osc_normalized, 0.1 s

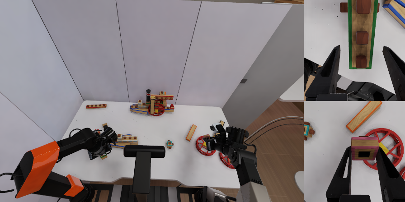R 238 -330 182, 68 18 -71, 25 -97 0, 31. L 175 243 97, 23 13 -96, 54 -84 2, 58. Camera -100 -13 808, 70 -1 -72, 3 -100 4

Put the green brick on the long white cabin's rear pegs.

[0.000, 0.000, 0.000, 0.000, 0.000, 0.000, 1.00, 0.002, 0.004, -0.018, 0.000, 0.000, 0.000, -0.22]
